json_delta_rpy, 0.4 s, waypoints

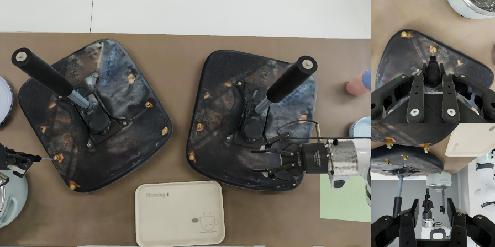R 449 -181 238, -7 91 -42, -100 -7 1, 45. L 449 432 233, -1 0 -100, 49 87 -1, 26. Camera 450 15 874, 15 -1 -99, 1 -100 1

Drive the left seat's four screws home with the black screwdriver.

{"right": {"position": {"x": 0.1, "y": 0.1, "z": 0.1}}, "left": {"position": {"x": 3.2, "y": 1.0, "z": -5.7}, "rotation": {"roll": 0.0, "pitch": -0.6, "yaw": 0.0}, "grip": 0.00}}
